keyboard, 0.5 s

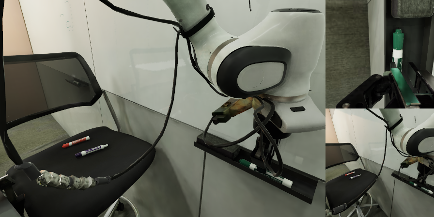R 256 298 355, 15 98 14, 72 -21 66, 24. Camera 310, 0 37 93, 100 1 0

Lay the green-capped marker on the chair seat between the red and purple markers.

> d4 f7 s4
